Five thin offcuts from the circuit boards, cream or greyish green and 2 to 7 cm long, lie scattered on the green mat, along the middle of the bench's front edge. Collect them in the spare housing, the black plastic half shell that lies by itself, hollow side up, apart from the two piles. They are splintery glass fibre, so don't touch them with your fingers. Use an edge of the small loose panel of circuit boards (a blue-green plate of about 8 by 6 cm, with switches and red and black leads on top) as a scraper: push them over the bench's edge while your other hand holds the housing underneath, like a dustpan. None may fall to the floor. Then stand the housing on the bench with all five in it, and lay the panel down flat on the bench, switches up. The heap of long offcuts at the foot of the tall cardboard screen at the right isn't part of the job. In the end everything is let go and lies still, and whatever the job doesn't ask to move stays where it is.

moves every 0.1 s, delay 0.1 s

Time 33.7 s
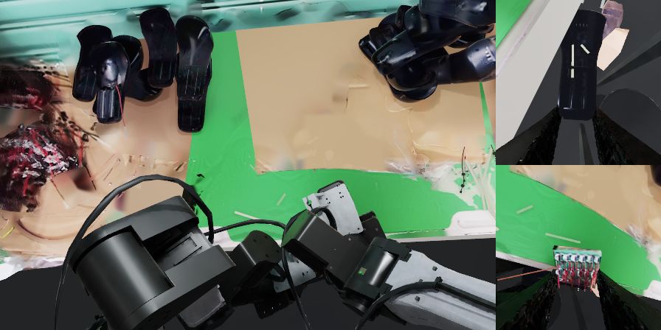C568 R524706301502586550592479533054 L500729292556579523534503406044

R494486518492502498490 L492500499498501500490
R486492533492501498490 L488499499
R490500524493498497490 L491498500
R488502524493496497490 L492497500499502500490
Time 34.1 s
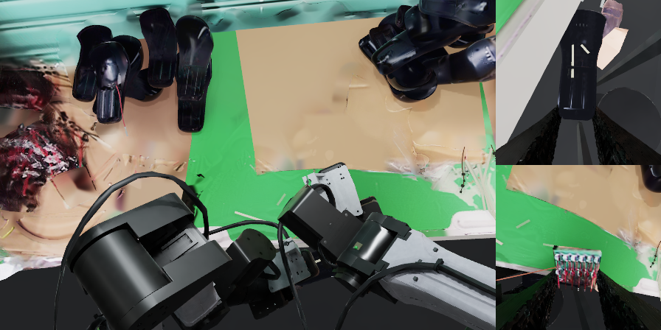C568 R522702307504588547594480529054 L497730292556580522536500407044

R486502528493495498490 L492497500499503500490
R480501540493496499490 L488498499498503501490
R484501532494496500490 L489499499499502502490
R483502531494496500490 L488499499499502503490
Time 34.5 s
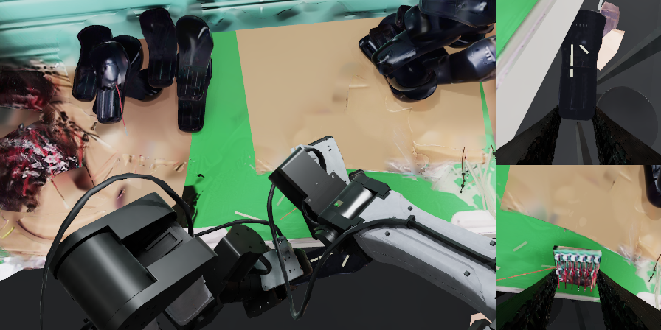C568 R519702318506590543593479530054 L495728291558579519534498406044

R483502532494496500490 L487500500498501503490
R481502536494496500490 L485500499498501503490
R485504530494496500490 L486501500498501504490
R492508508495496499490 L484501500498501505490
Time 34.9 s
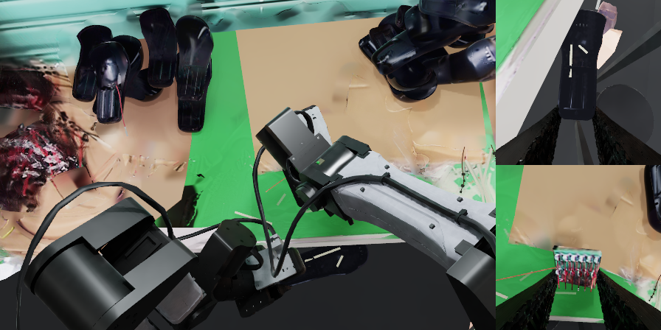C568 R514701328504590543593481530054 L493728291558579517533496406044

R496511492497496499490 L483500501498501505490
R499512484498497498490 L483500501498501505490
R500511486499497499490 L487501501499500504490
R498504491 L490502501500500504490
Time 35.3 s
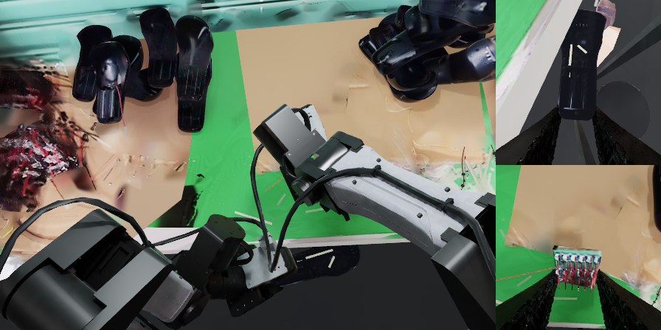C568 R514705326506592540592480534054 L489727291558580514532494406044

R497499496504500502490 L493502502500500504490
R497498495504500502490 L494502502500499504490
R497500493504500501490 L494501502500499503490
R498500494504501501490 L495501503501499503490
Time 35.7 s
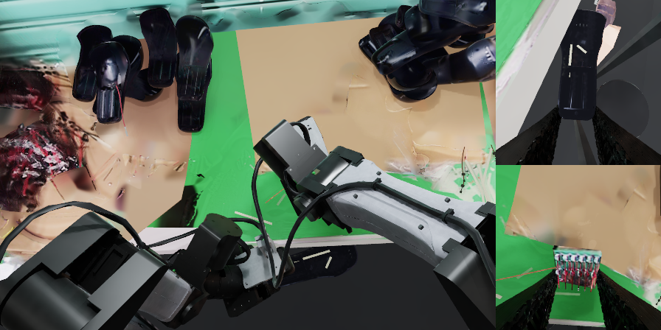C568 R514705324504591542592480534054 L489727290557581514533493406044

R499500495504501501490 L496501503
R499499498503501501490 L497501503
R499498501503501501490 L498501503
R498498503 L500500503
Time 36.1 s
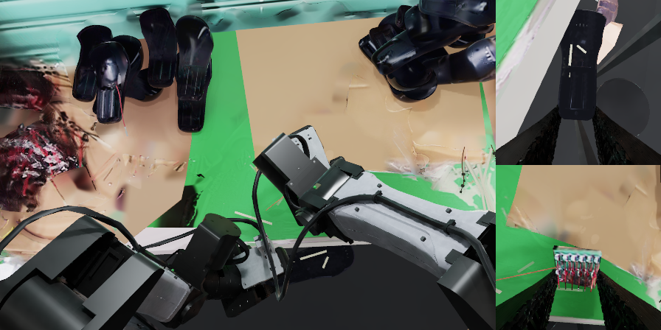C568 R514706322504590544592479534054 L487727290555582514533494406044

R499498502 L501499503
R499498501 L502499503
R499498501 L502499503
L502499503
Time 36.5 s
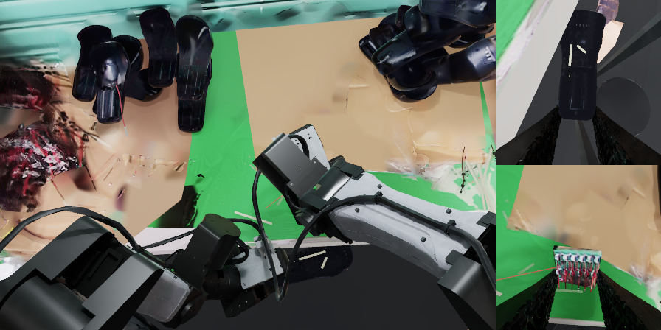C568 R514706322504589545592479533054 L487728290555583514533494406044

L502499503
L502499503
L502499503
L502499503
L502499503
L502499503
R499507494 L502499503
R499513488 L502499503
R501514480 L501499503
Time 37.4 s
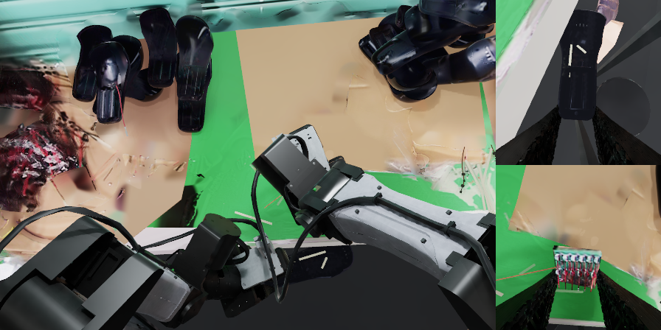C568 R513707321504589546592479533054 L487728290555583514533494406043

R502509477 L501499502
R504509472 L501499502
R506510468496501500490 L501499502
R507510468495502499490 L501499502
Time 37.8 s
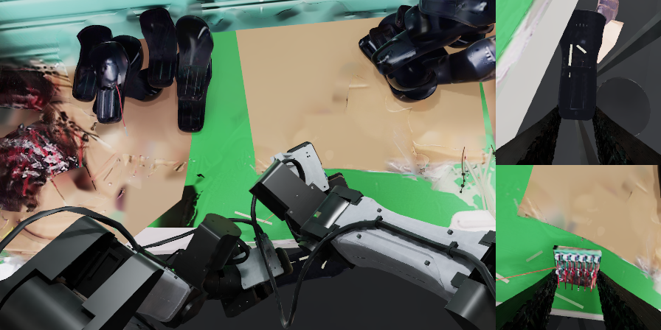C568 R513707315502587550592478534054 L487728290555583514533494406043

R508511467495502499490 L501499502
R509512469494502498490 L501499502
R511512470494502497490 L501499502
R512512471493502496490 L501499502
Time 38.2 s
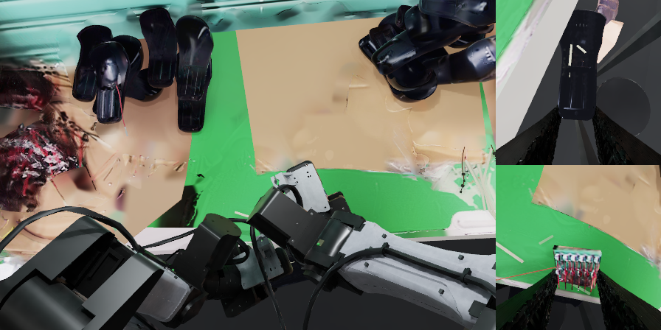C568 R511706309499586552593481533054 L487728290555583514533494406043

R514513470493502495490 L501499502
R515513469492501495490 L501499502
R517514469492501494490 L501499502
R517501473492501494490 L501499502
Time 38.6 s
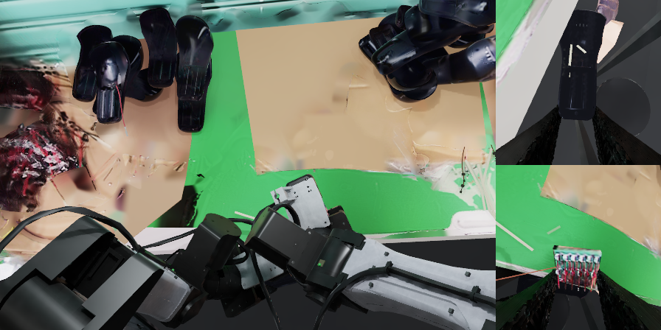C568 R511706304498585553593482532054 L487728290555583514533494406043

R517489477492501493490 L501499502
R508488496491499493490 L497498502
R494489514492497495490 L493497501500500501490
R484494526492495496490 L490497501
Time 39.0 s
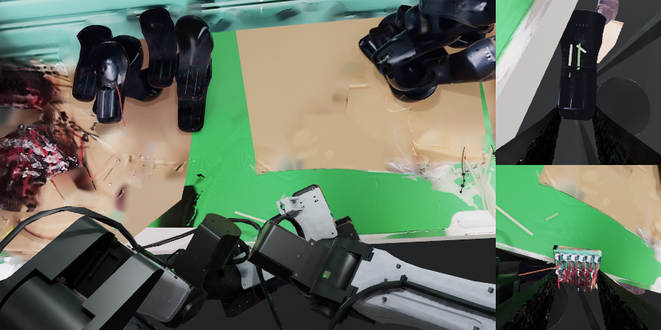C568 R512702302500587550593482532054 L487728290555583514532494405043

R482502531492492495490 L487496500500500502490
R480507531492490494490 L486497500
R478507532492489495490 L484498499499499503490
R481506523493490496490 L487500498
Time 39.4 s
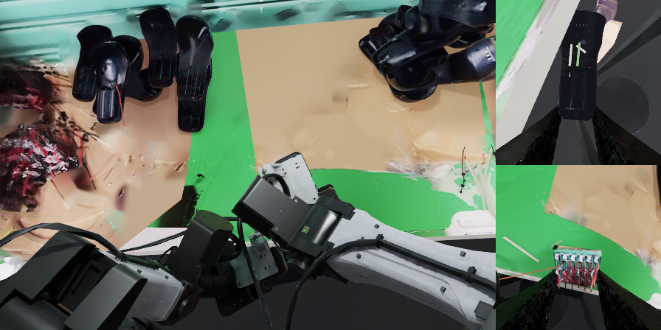C568 R507701313501589546591480536054 L485726291555583513531494405043

R480505525493490497490 L486500498
R479506528493490498490 L485501498
R476507535493490498490 L483501498
R484508524493491497490 L486501498
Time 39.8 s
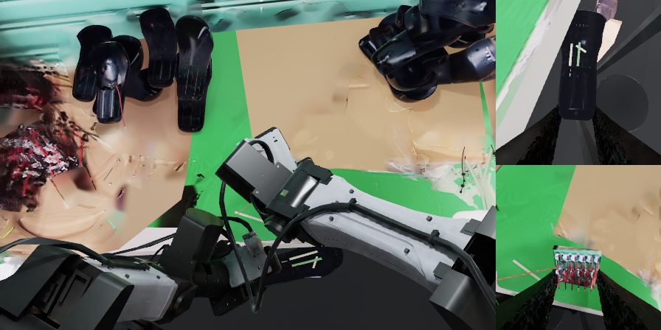C568 R500700323498589545589481541054 L482726291555583512531493405043

R483509523493490497490 L486502498
R482510523492490496490 L485502498
R480510528492491496490 L484502498
R485511523492492496490 L485502498500498503490
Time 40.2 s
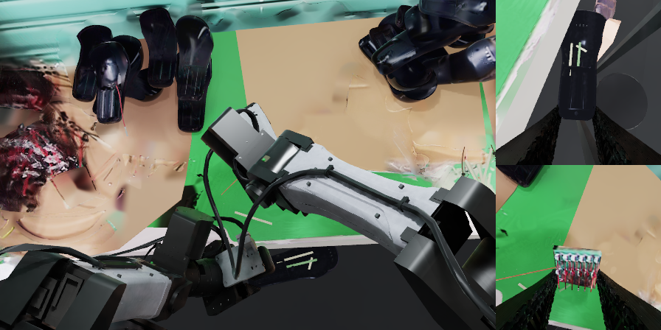C568 R493699333496590544587481546054 L480726290555583512531493405043

R496515503494493497490 L483502498501498503490
R503517488496494497490 L482502498501498503490
R506519481497495498490 L482502498501498502490
R504513486498496499490 L486502498
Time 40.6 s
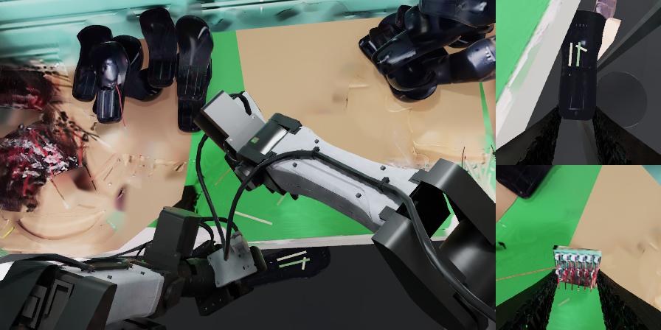C568 R494704333498591541585480549054 L477726290555583512531492405043

R498503491501497501490 L490502498
R495497496503497503490 L493502499
R498499493503498502490 L494502499
R500501493503498501490 L494502499
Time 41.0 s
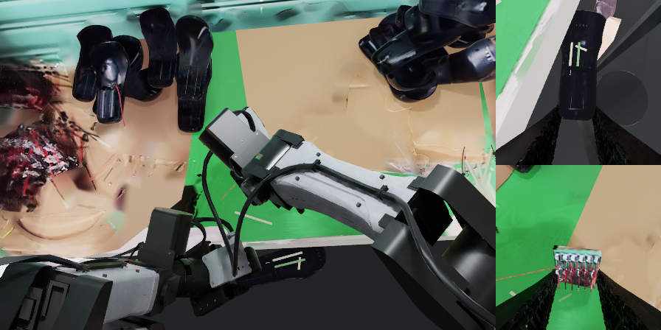C568 R494705330496591542584480551054 L476726290555583512531493405043

R500502493503499501490 L494502499
R500502494503499502490 L495501499
R500501497 L496501498
L497501498
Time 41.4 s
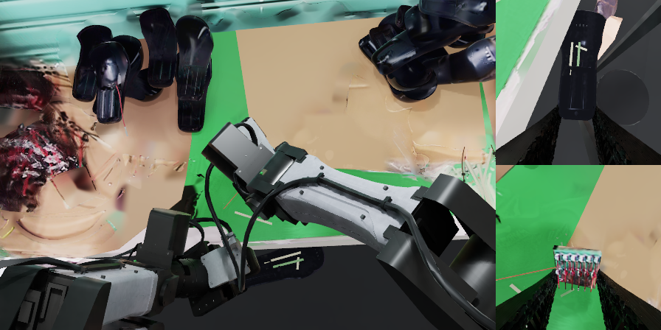C568 R495706327495590544583479552054 L475726291554583513531494405043

R498498502 L498501498
R499498501 L499501498
R500499501 L499501498
L499501498
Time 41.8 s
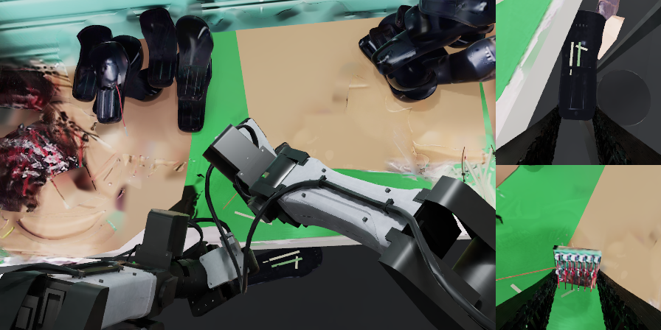C568 R494706328494589545583479552054 L474726291554583514532495405043

L499501498
L499501498
L500501498
L500501498
L500501498
L500501498
L500501498
R501507494 L500501498
R502513489 L500501498
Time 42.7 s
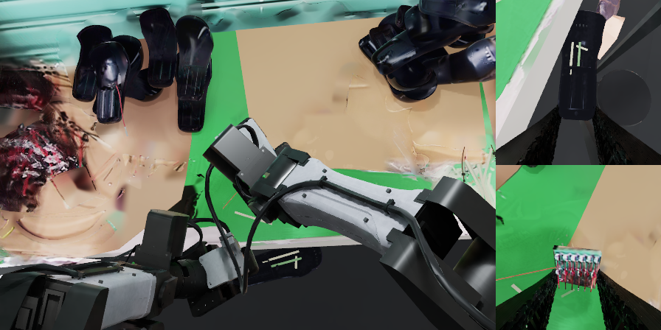C568 R495706328494589545583479552054 L474726291554583514533495406044

R504513482 L500501498
R503508478
R505509472
R506509469
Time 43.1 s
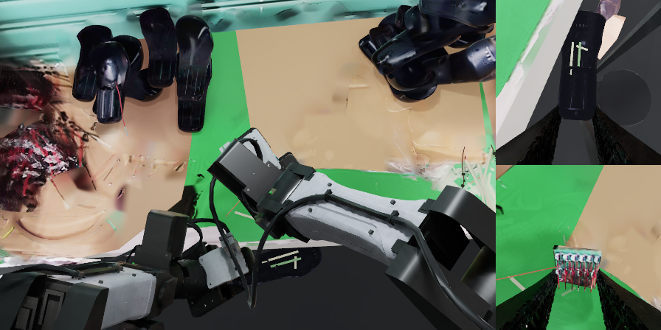C568 R496707324493588548583479551054 L474726291553583514533495406044

R508510469497501499490
R509510469497501498490
R510511468496501498490
R511512468496501497490
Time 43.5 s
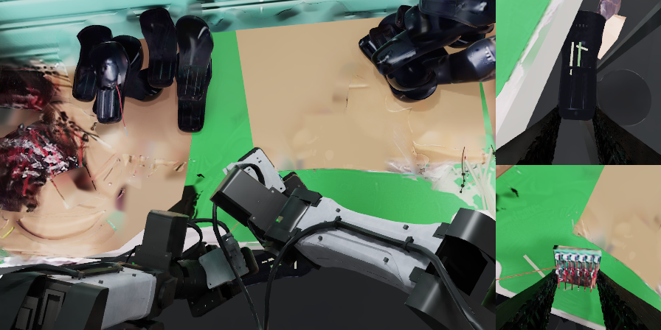C568 R496707315491587549583479551054 L474726291553583514533495406044

R512512468495501497490
R513513469495501496490
R513513471495501496490
R514513473495501495490
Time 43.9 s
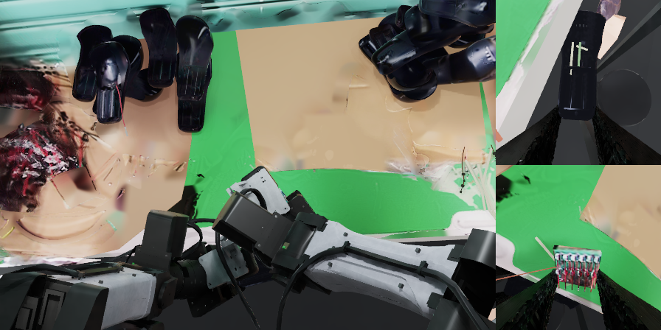C568 R497706309490586550584481551054 L474726291553583514533495406044

R514513473494501495490
R514513473494500495490
R515513473494500494490
R516513472494500494490
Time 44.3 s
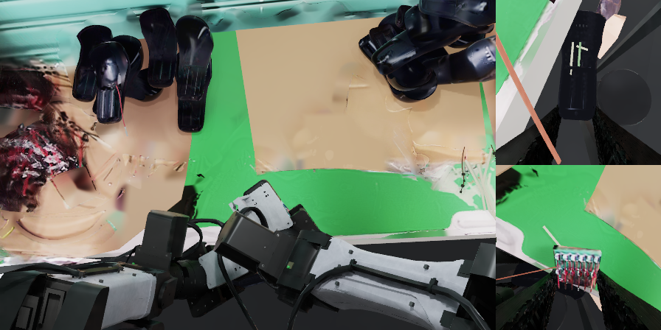C568 R498706303488586551584481551054 L474726291553584514533495406044

R516502476494501494490
R515491480494501493490
R507488498493503493490 L495501499
R495486516494505495490 L489502499500501498490
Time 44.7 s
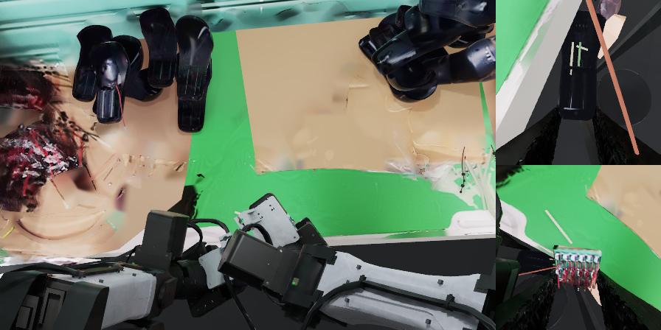C568 R501705299492587548584480551054 L474726291553584514533495406044

R489490518495505497490 L489501499
R489500524494505495490 L490500500501502498490
R490509525492504493490 L492499502503504497490
R488510527491504493490 L492499501503504496490
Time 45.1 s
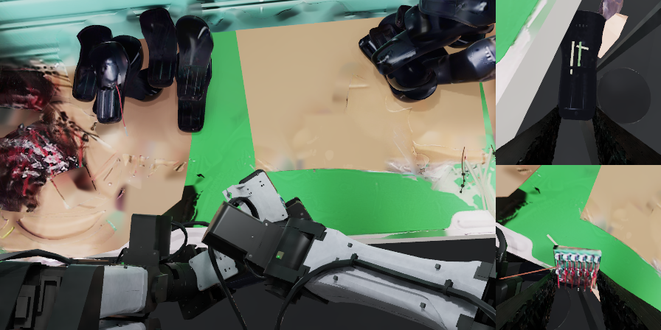C568 R495700307494588548588482545054 L469728290553584515536494407044

R485509531492505495490 L492499502503504495490
R484508531492504495490 L493497503505505494490
R485509528492503494490 L496495503505505493490
R486511529491503494490 L497494503507506493490
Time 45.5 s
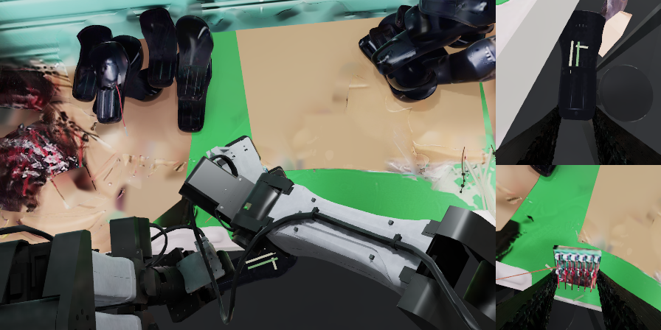C568 R488699320497589546591484537054 L463730290552584517540494408044

R488512527491503494490 L499493502507507492490
R489512525491503494490 L499493502507506492490
R495513515491501494490 L503492501505506492490
R500516497494500494490 L508491501504507492490
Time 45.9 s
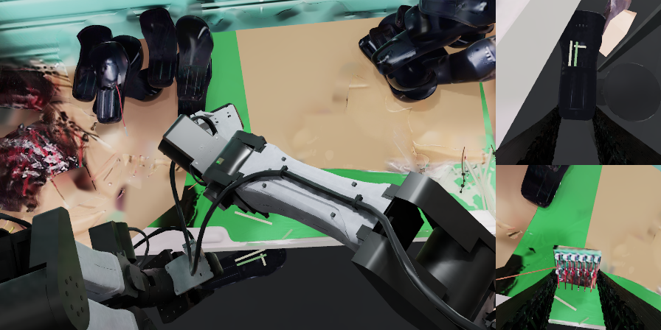C568 R483699330499589545593485533054 L459731290552583520540498408044

R504519483496499494490 L511490500503506492490
R506520479497499494490 L512490500502505491490
R506518481498499494490 L512490499501504491490
R503511487500500496490 L512490499501504491490
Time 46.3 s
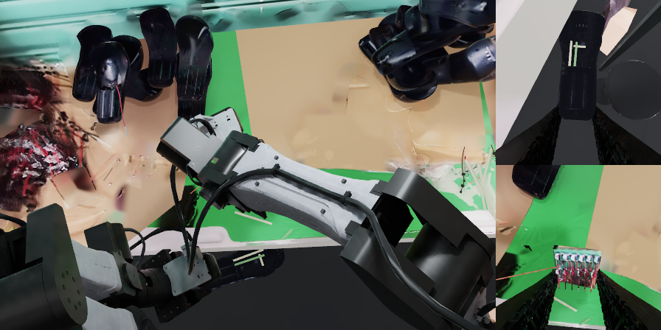C568 R484703326503591541592482534054 L459731291552583521536500407044

R501506492502500498490 L512491499501503492490
R502505492503501499490 L510492500500502493490
R502504491503500499490 L508494500500501494490
R500501491504500500490 L505496499500500497490
